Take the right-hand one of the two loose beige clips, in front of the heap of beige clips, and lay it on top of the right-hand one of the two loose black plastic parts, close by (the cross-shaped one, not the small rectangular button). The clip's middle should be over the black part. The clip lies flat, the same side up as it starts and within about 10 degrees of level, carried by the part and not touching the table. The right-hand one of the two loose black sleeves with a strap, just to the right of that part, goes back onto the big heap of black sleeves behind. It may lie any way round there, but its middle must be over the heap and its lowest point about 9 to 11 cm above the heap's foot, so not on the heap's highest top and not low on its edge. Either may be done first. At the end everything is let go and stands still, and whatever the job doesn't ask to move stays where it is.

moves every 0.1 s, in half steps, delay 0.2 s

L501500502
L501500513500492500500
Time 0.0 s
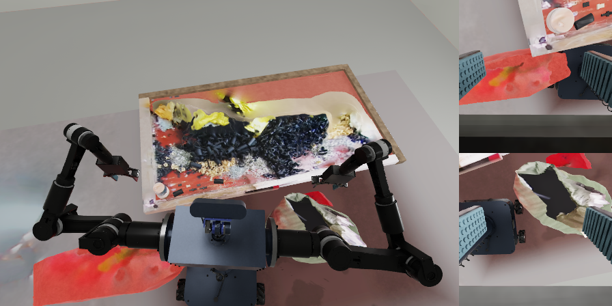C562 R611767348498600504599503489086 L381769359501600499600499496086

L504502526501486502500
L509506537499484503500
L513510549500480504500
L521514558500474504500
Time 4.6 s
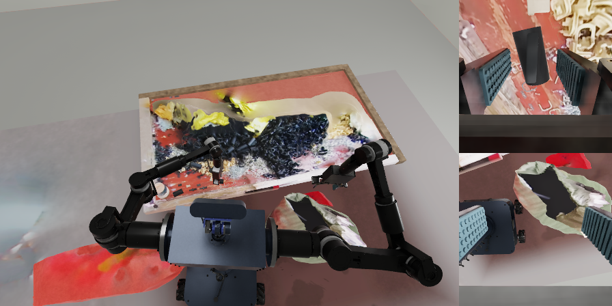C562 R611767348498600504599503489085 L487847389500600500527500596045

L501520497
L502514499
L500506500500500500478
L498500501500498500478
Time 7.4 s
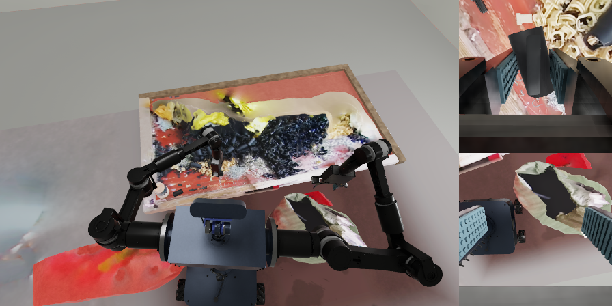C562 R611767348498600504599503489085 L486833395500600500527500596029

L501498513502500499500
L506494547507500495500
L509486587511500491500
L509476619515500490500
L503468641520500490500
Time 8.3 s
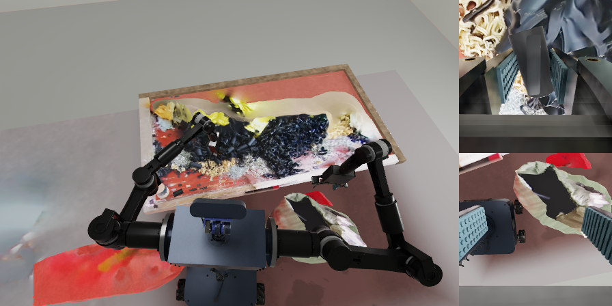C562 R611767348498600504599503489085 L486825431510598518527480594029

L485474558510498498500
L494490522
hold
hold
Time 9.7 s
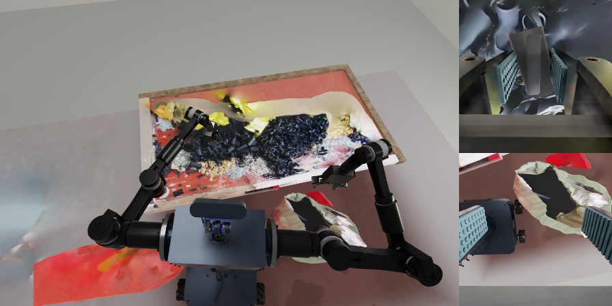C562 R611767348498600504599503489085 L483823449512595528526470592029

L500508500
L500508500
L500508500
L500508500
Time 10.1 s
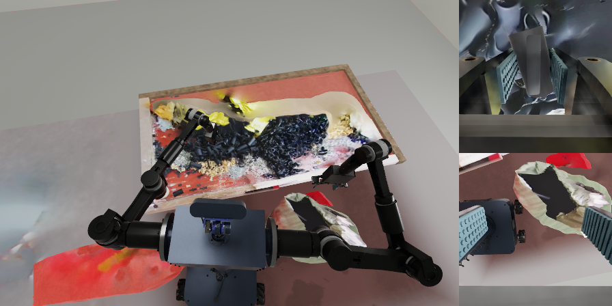C562 R611767348498600504599503489085 L483825449512595528526470592029

L499504498500500500523
L499502498500500500523
L498500501500500500518
hold
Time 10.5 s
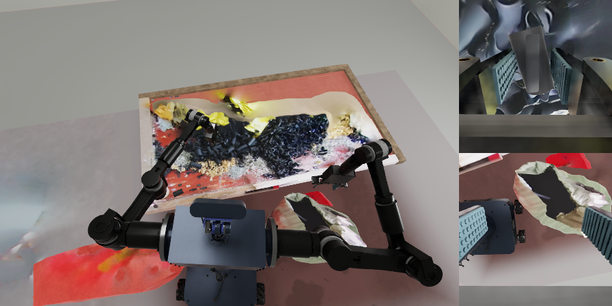C562 R611767348498600504599503489085 L483826449512595528526470592041

hold
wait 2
L499490498
L498478496
L496474495
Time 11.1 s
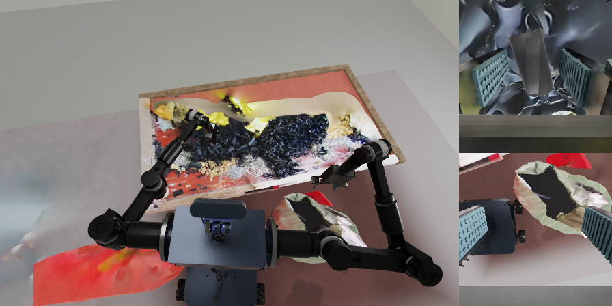C562 R611767348498600504599503489085 L483826448512595528526470592051

L497472497
L497474497
L497474497
L497472497
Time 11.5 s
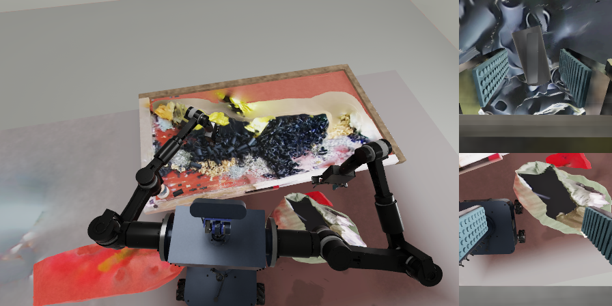C562 R611767348498600504599503489085 L483821447512595528526470592051

L498472496
L497472497
L497472497
L499484498
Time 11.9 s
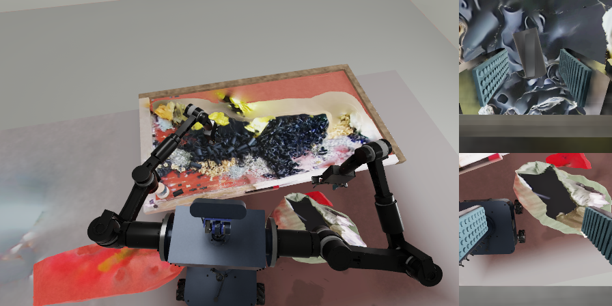C562 R611767348498600504599503489085 L482816447512595528526470592051

L500496500
hold
hold
L499500498
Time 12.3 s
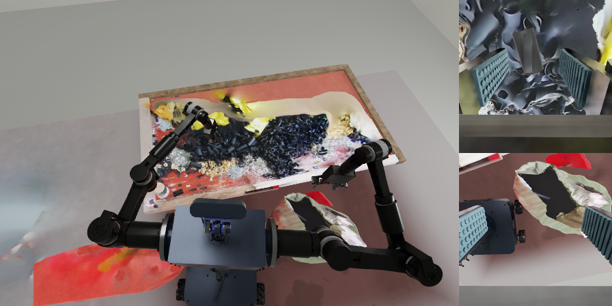C562 R611767348498600504599503489085 L482813447512595528526470592051

L500504496499496498500
L501508491497492497500
L500512485497488497500
L501514480494482496500
L497518477492480497500
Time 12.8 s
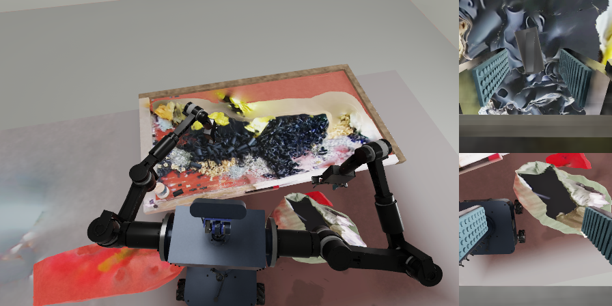C562 R611767348498600504599503489085 L482813445512595528521470593051

L500520472492476497500
L500522468491474495500
L499524466491472495500
L496526463490468496500
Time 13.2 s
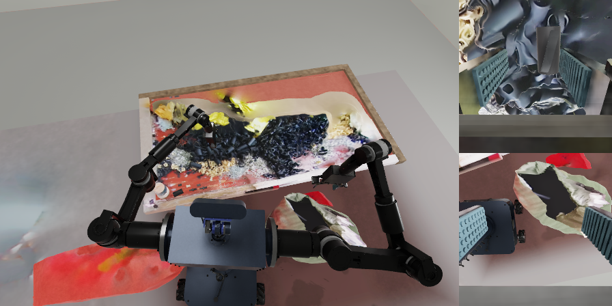C562 R611767348498600504599503489085 L482817440511596524504475597051

L496528458490466496500
L497528456490466496500
L495528455490464496500
L494526453490462496500
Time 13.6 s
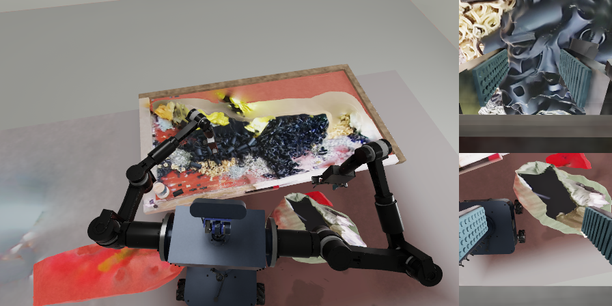C562 R611767348498600504599503489085 L482823432509598519478483596051

L493526451490462496500
L493526451490462497500
L490526450489460500500
L490524450489460500500
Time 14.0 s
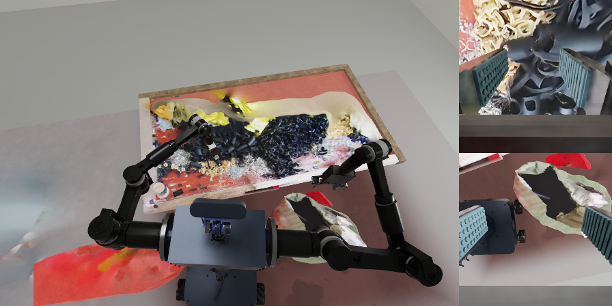C562 R611767348498600504599503489085 L481828422507599514450492586051

L490522450491462499500
L490522450493464499500
L489520453491464499500
L488518455492466501500
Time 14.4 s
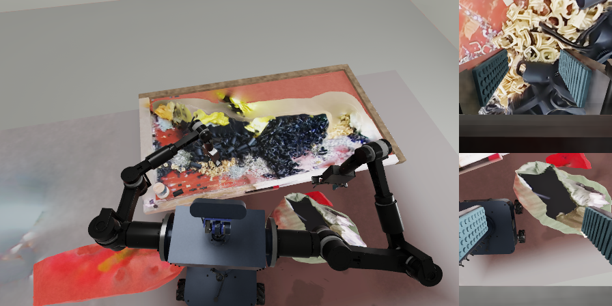C562 R611767348498600504599503489085 L479833411505600508426498568051

L489516457494468502500
L492514458494470502500
L491514463494472502500
L491512467496474502500
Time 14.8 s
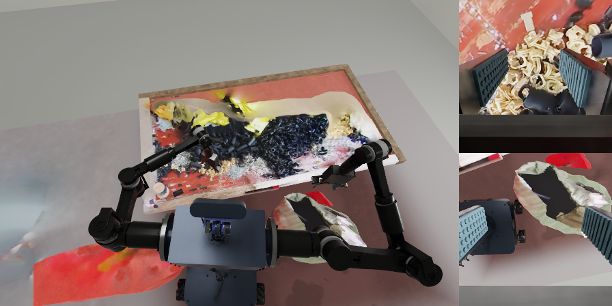C562 R611767348498600504599503489085 L477837401502600504411500546051

L492510471496478502500
L492508475496482502500
L494506479498486501500
L496504484498490501500
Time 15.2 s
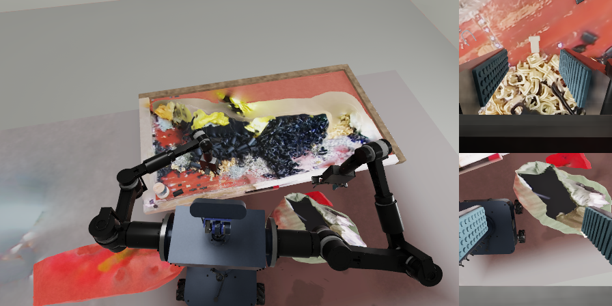C562 R611767348498600504599503489085 L475839395501600501404500529051

L497502493
hold
hold
hold
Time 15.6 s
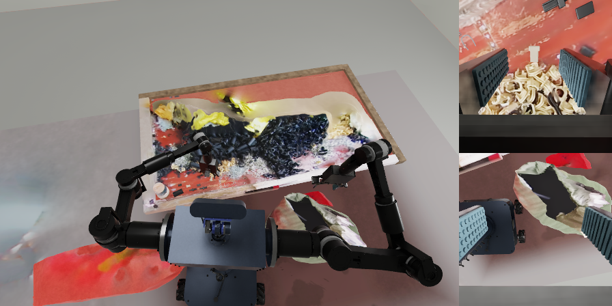C562 R611767348498600504599503489085 L474840392500600500403500523051

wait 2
L502510499500500500477
L499518498500500500477
L499522498500500500484
L499522498
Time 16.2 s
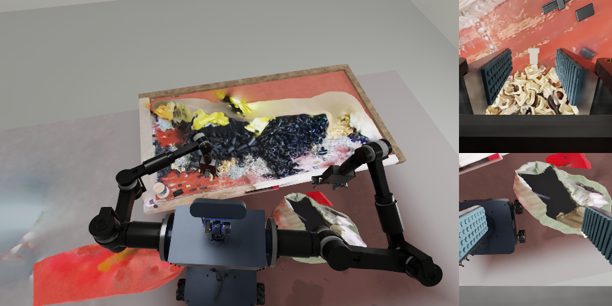C562 R611767348498600504599503489085 L474841392500600500403500523034

L499524498
L501524497
L502522499
L500522500
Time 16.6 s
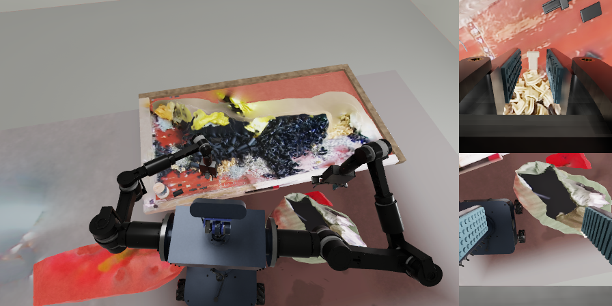C562 R611767348498600504599503489085 L474846391500600500403500522025

L500514500
L499512498
L500516500
L500514500
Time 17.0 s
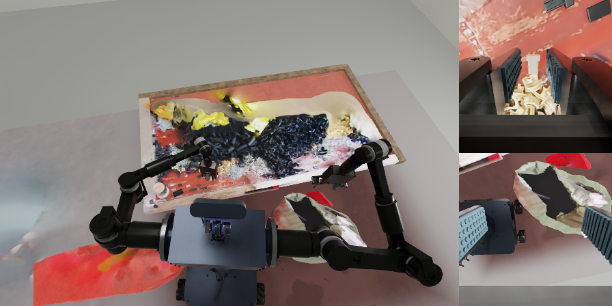C562 R611767348498600504599503489085 L474850391500600500403500522025

L500510500
L500510500
L500510500
L500510500
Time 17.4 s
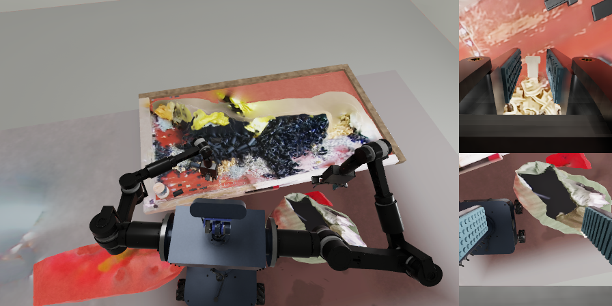C562 R611767348498600504599503489085 L474852391500600500403500522025

L500506500502500499486
L500502500502500499486
L500500500500500500490
hold
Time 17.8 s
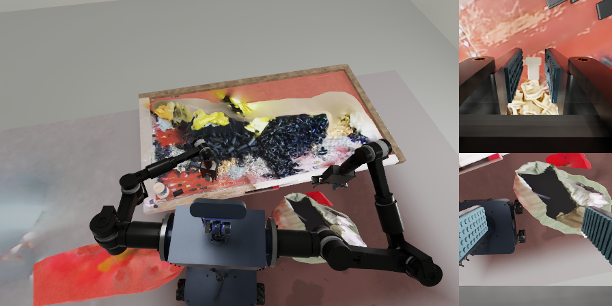C562 R611767348498600504599503489085 L474854391500600500403500523018

hold
hold
L500488500
L500476500
L502472499
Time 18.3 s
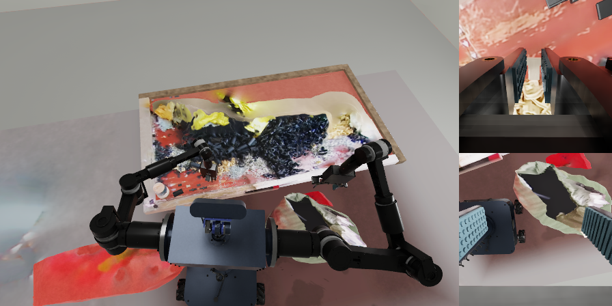C562 R611767348498600504599503489085 L474854391500600500403500523014

L500474500
L500484500
L500494500
hold
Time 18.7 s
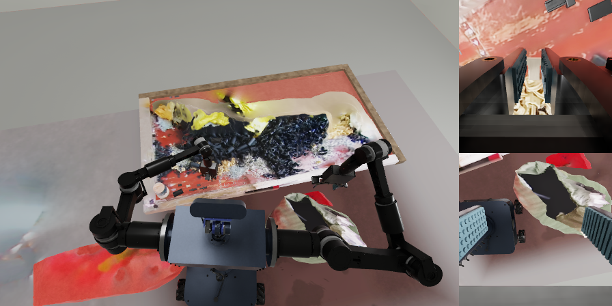C562 R611767348498600504599503489085 L474849391500600500403500523014

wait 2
L491500493500514500500
L482500483500530500500
L483502485500530500500
L487500490500524500500
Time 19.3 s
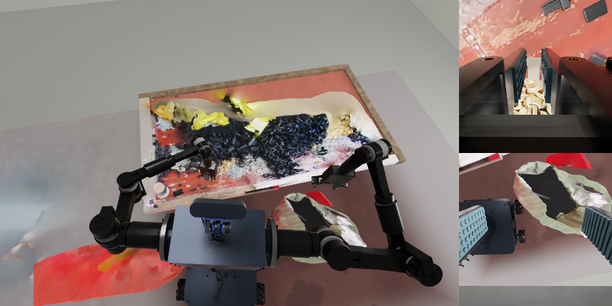C562 R611767348498600504599503489085 L473848390500600500405500530015

L488500492500524500500
L488500492500524500500
L490500491500526500500
L490500491500528500500
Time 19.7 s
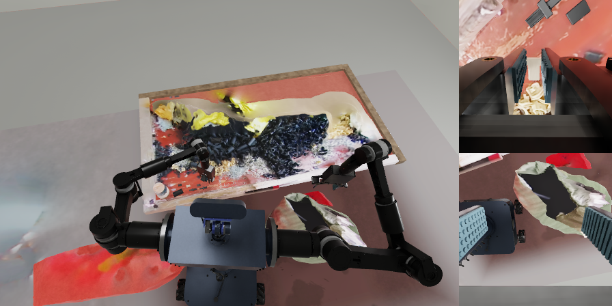C562 R611767348498600504599503489085 L470848388501600500413500549015

L489500489500528500500
L489500489500528500500
L490502491500530500500
L488502492500530500500
